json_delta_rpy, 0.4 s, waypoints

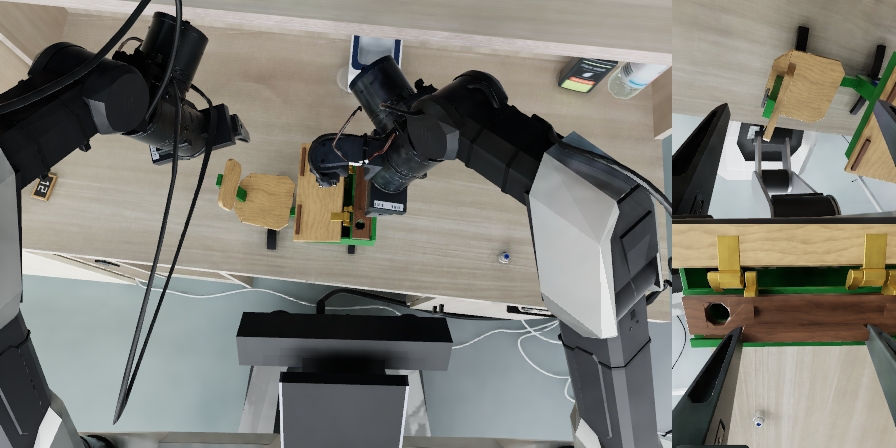R 360 -46 192, 3 25 -97, 100 -5 2, 71. L 403 171 225, 20 -16 -97, 21 -96 20, 85. Camera 152 -2 830, 23 0 -97, 2 -100 0

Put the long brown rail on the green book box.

{"right": {"position": {"x": -2.4, "y": -1.0, "z": 1.2}, "rotation": {"roll": 0.3, "pitch": 0.1, "yaw": 0.1}, "grip": 0.29}, "left": {"position": {"x": -0.1, "y": 0.0, "z": -0.1}, "rotation": {"roll": 0.0, "pitch": 0.1, "yaw": 0.0}, "grip": 0.81}}
